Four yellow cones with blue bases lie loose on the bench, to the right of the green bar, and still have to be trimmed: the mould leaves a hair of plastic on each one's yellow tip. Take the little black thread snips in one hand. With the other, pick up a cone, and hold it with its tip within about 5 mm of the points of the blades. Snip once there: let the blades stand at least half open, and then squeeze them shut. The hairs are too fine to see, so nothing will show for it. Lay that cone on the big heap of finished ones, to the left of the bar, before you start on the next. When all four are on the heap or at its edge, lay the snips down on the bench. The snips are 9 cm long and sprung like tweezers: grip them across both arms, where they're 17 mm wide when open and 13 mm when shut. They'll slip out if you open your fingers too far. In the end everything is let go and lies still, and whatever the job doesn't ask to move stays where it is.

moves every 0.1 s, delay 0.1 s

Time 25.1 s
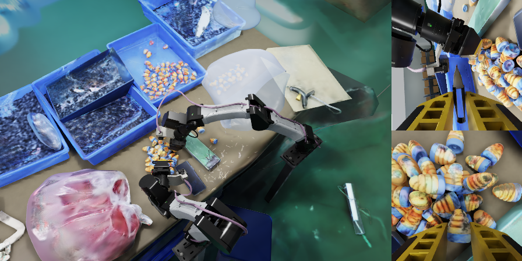C558 R468786412459591497497502600025 L465761379499530595504595470013

R498504507502504501490
R499505507502504500490
R500505506502503500490
R501506504
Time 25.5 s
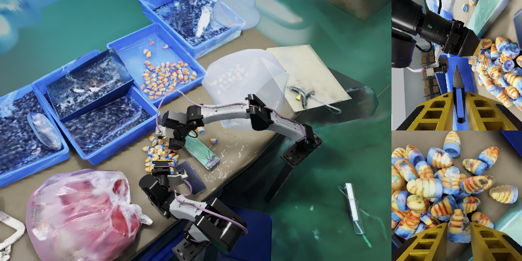C558 R467786413458591499499501600025 L465761379499530595504595470013

R501505502
R502505500
R502504500
R502503499
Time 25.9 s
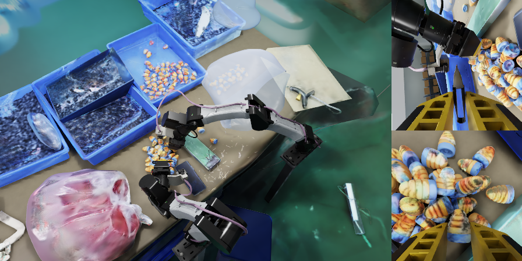C558 R467787414458591500501500600025 L465761379499530595504595470013

hold
hold
hold
hold
R500499499500500500514
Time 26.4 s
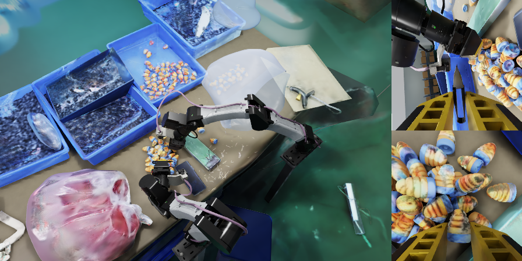C558 R467788414458591500501500600025 L465761379499530595504595470013

R500499500500500500508
R506493499500502499505
R511488498500504499500
R529473500499510499500
